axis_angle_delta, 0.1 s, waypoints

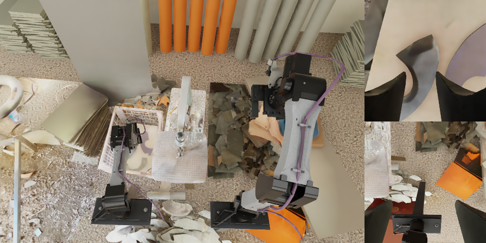R 274 -271 814, 43 2 -90, 0 -100 -2, 87. L 486 327 111, 53 23 -82, 32 -95 -6, 41. Camera -123 7 1436, 50 0 -86, 3 -100 1

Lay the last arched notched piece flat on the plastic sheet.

right position: 0.0 0.0 0.0; rotation: 0.15 -0.98 0.12 0.1
left position: 0.2 0.2 0.2; rotation: 0.67 -0.65 0.35 0.6; gripper: 0.0
